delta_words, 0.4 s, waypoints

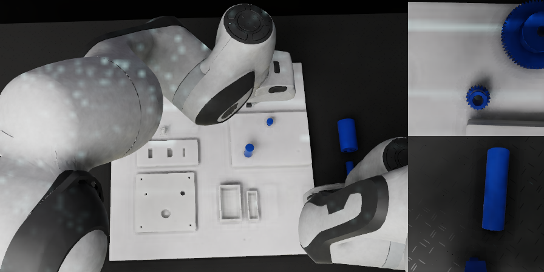R 274 978 205, 0 100 0, 99 0 12, 30. L 58 932 386, -1 100 0, 100 1 6, 41. Camera 1006, 0 95 33, 100 0 0

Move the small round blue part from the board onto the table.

R right 0 close 1 L right 1 down 31 away 17 tipaway 0 close 1
